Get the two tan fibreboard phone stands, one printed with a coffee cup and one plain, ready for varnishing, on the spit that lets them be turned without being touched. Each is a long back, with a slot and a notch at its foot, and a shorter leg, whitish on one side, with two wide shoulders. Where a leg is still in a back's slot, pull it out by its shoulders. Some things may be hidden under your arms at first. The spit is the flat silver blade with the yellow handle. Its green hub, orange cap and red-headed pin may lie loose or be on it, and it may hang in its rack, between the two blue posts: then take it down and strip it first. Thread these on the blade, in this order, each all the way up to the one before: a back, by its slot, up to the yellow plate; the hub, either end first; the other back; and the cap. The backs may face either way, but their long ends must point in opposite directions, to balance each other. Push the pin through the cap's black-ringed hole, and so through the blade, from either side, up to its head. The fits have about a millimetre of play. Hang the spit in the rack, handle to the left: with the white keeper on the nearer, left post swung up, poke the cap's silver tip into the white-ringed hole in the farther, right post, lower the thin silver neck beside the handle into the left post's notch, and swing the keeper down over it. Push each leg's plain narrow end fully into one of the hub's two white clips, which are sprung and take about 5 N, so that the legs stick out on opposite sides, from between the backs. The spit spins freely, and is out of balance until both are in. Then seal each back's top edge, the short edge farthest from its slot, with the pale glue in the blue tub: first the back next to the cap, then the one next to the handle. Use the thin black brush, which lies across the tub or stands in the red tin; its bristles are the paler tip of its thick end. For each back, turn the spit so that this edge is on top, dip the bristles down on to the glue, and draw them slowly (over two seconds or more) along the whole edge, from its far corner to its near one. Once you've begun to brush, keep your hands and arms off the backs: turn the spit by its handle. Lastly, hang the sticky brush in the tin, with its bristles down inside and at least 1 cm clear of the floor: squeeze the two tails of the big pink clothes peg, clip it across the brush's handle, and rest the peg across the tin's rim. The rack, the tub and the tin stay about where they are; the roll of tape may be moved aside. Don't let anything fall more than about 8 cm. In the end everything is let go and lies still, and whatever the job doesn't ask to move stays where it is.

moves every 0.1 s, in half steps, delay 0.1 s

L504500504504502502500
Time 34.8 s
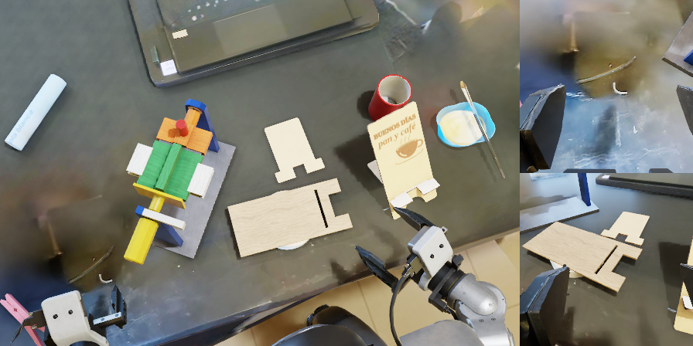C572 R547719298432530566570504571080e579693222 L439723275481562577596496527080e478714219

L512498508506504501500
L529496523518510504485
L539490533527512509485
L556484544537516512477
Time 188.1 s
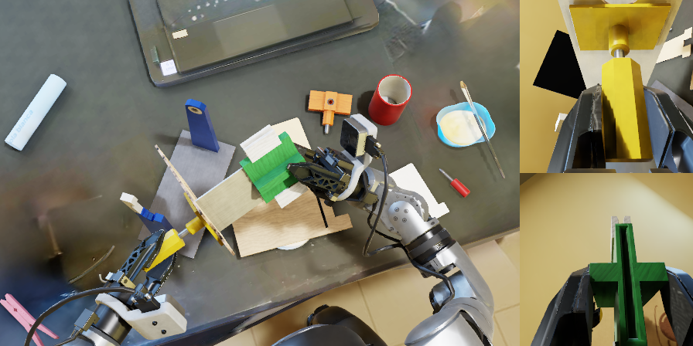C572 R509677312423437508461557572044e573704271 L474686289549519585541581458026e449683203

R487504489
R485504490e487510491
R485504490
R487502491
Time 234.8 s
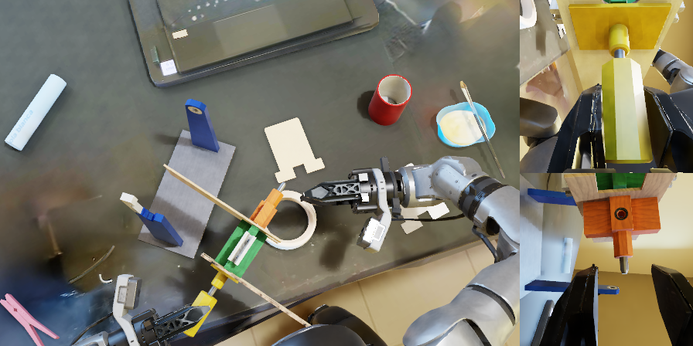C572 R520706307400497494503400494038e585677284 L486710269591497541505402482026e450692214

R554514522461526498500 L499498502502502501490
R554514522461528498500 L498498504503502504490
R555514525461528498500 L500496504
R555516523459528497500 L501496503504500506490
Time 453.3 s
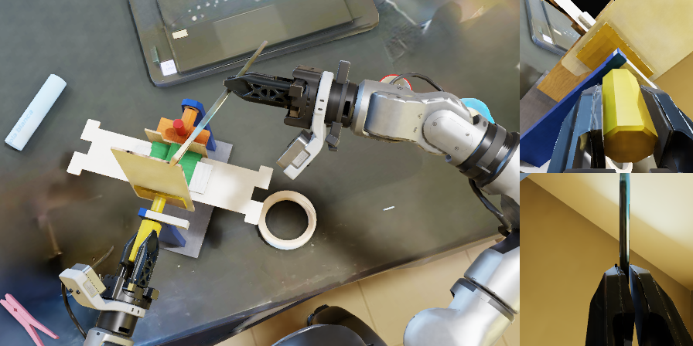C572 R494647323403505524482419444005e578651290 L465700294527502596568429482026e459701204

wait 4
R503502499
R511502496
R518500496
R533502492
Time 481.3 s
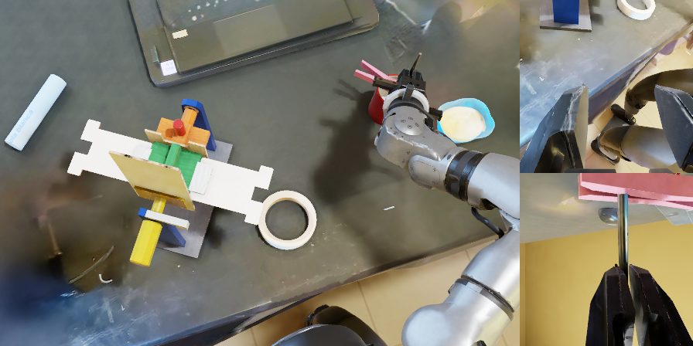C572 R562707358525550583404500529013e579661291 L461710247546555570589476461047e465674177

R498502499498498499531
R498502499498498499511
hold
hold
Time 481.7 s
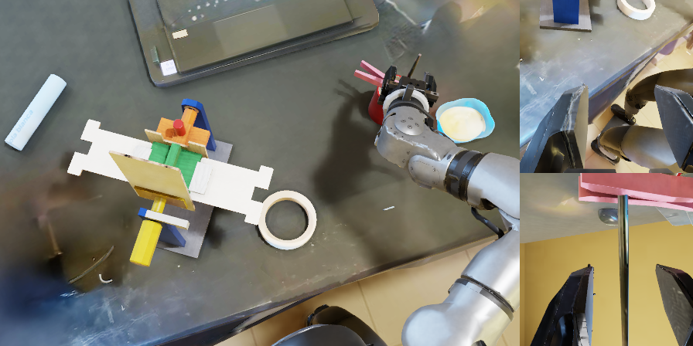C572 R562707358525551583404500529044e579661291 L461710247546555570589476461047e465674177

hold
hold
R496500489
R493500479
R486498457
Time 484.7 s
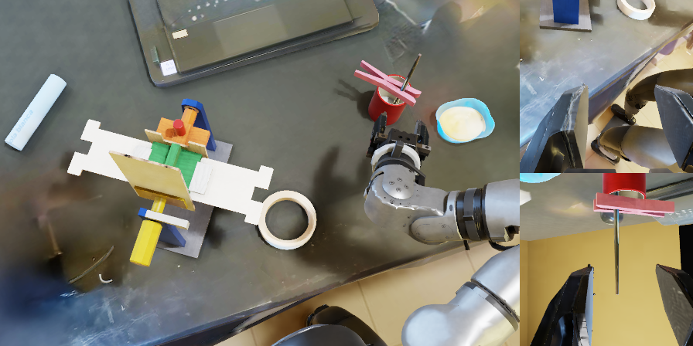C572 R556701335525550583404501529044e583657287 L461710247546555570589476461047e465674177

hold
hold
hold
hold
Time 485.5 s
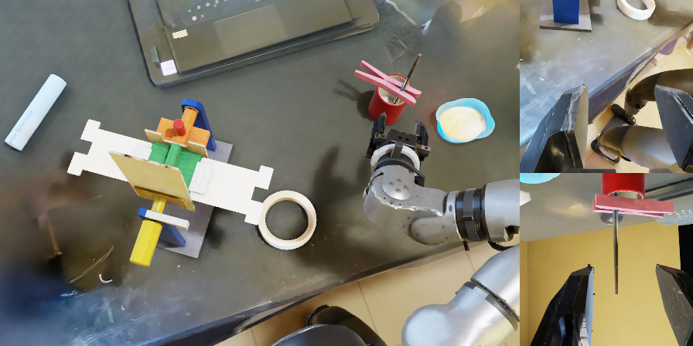C572 R555701335525550583404501529044e583657287 L461710247546555570589476461047e465674177

hold
hold
hold
hold
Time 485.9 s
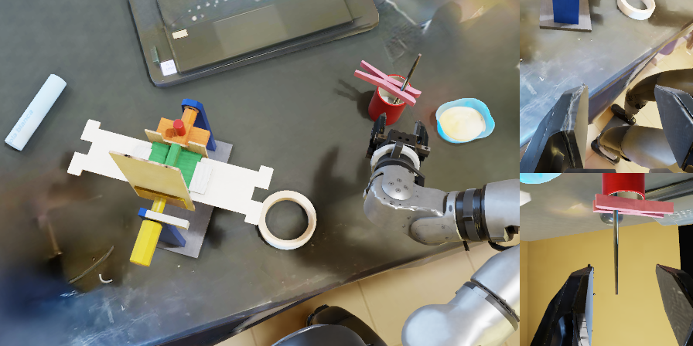C572 R555701335525550583404501529044e583657287 L461710247546555570589476461047e465674177

done
